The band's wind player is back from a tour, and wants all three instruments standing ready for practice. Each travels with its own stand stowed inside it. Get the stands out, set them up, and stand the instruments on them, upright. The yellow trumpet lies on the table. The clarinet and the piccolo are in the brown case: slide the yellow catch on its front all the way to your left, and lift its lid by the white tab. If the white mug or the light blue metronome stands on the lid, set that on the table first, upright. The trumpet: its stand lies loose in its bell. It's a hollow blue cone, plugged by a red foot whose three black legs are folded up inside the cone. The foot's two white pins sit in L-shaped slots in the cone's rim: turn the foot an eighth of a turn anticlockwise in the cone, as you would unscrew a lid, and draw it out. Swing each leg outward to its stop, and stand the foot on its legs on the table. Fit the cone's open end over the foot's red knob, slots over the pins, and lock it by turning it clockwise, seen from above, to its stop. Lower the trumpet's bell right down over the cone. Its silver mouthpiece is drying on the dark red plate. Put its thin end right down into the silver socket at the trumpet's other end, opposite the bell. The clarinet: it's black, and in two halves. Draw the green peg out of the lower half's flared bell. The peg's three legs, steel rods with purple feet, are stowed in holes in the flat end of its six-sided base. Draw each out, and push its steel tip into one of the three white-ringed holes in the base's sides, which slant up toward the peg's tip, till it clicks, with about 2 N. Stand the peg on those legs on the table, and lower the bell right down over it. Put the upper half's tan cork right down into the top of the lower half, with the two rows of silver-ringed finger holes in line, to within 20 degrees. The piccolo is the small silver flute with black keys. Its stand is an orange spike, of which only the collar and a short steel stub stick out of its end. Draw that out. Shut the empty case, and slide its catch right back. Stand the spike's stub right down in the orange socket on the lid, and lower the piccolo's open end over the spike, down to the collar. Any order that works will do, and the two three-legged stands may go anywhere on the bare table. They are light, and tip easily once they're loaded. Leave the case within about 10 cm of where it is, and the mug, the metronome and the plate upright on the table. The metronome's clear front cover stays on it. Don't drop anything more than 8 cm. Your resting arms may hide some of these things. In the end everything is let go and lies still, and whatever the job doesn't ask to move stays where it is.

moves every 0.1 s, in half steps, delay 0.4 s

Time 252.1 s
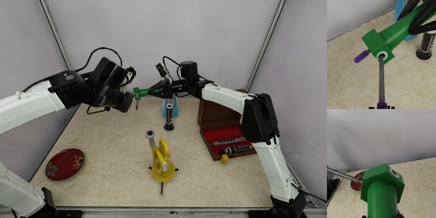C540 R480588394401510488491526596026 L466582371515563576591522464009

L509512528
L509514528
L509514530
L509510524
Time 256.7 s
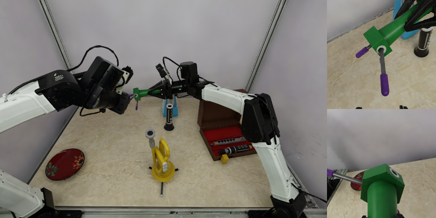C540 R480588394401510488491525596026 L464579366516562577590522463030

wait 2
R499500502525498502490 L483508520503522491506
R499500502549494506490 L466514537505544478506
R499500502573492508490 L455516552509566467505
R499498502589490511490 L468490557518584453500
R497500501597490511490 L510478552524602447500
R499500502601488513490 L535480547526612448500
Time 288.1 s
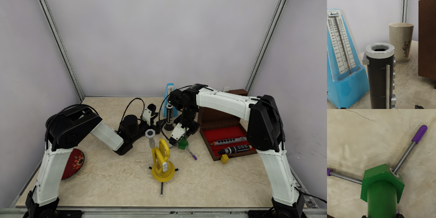C540 R522641368495600500423496564026 L498628395571503570570499429056

R498502499500500500523 L538498538
L538508538
R498474499501500503500 L537518529497504503500
R498446499506500506500 L536520525497504503500
R498418499509500509500 L535516520497504503500
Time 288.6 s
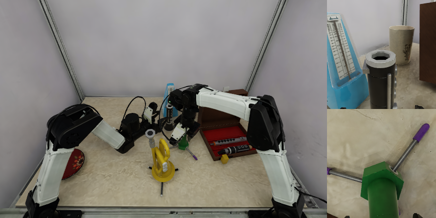C540 R523641368496600500423497564056 L501626398572501570570499428056

R497392501512500515500 L534512520
R497370501515500518500 L522510511
R501358498517500518500 L513512504
R509362497515502518500 L508514496
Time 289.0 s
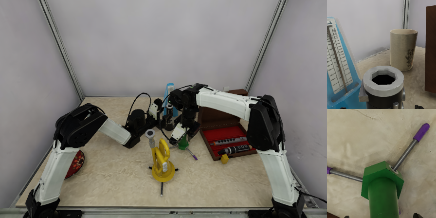C540 R523640367496600500423497564056 L506627404572501570570499428056

R520376498512504515500 L508512496
R547414499504512508500 L508510496
R570444500495518503500 L508510496
R591470499488524498500 L506508496499504502472
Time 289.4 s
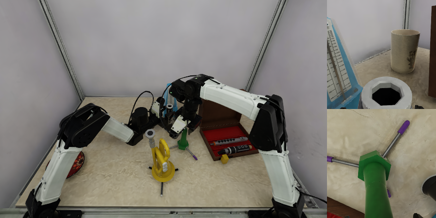C540 R522628369491599505423490563056 L508626406572502570570499428056

R603486501485530495500 L506504496500502500472
R599496495482528496500 L506500496500502500481
R590502490482528496500 L503498497500500500494
R587504487482528496500 L503498499500500500494
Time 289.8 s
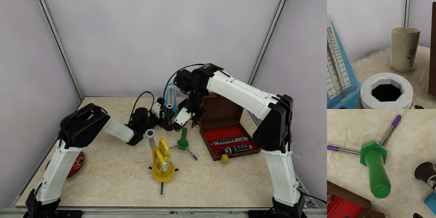C540 R528619370490599507427488567056 L508628406572503569569499428047

R585506484482528496500 L501498498500500500494
R587506487484528499500 L500498500500500500504
R587508487485530499500
R585508486489530501500
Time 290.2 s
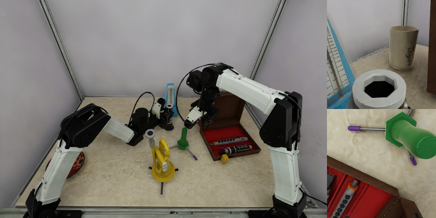C540 R542623371498600498437500577056 L508628405572503569569499427034

R583508485491530501500
R580508489493528502500
R579510491496528501500
R552500496501520504500
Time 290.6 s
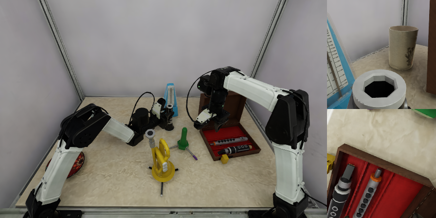C540 R556629370503599488449511585056 L509628405573503569569499427034

R552504494501522503500
R558506498502522501500
R568512493498526499500
R556506497500520500500
